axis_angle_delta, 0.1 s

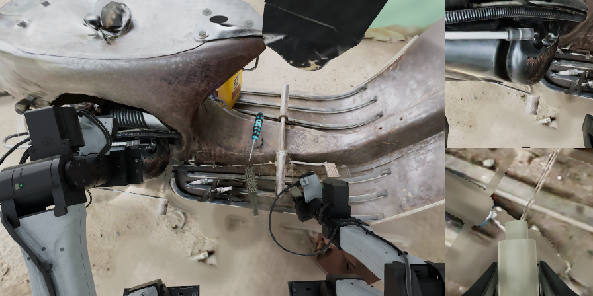R 281 -199 260, 59 21 -78, 32 -95 -2, 30. L 275 278 571, 50 2 -86, 3 -100 0, 98. Camera 37 52 1068, 48 -1 -88, -4 -100 -1

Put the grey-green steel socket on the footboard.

right position: 0.0 0.0 0.0; rotation: -0.96 -0.28 0.07 0.1; gripper: 5.0
left position: 0.0 0.0 0.0; rotation: 0.20 -0.98 0.07 0.1
